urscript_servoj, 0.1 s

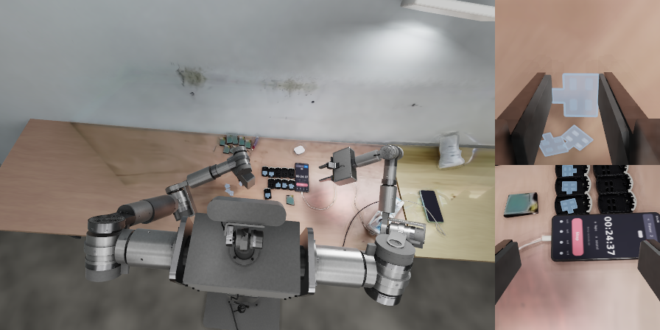R joints 136 -57 -99 -78 79 112 -67, 457 -321 148, 2 64 -77, 100 -4 -1, 62. L joints -122 -105 153 -87 -23 111 -25, 427 51 49, 3 -2 -100, -72 -69 0, 23. Camera -125 -10 1236, 48 3 -88, 9 -100 1
servoj([2.3820, -0.9910, -1.7327, -1.3557, 1.3752, 1.9488, -1.1639]) # right
rq_move(58) # right
servoj([-2.1312, -1.8326, 2.6746, -1.5123, -0.3949, 1.9379, -0.4353]) # left
rq_move(181) # left

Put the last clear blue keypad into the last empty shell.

rq_move(60) # right
servoj([-2.1979, -1.8564, 2.7044, -1.4084, -0.4891, 1.7982, -0.1239]) # left
rq_move(198) # left
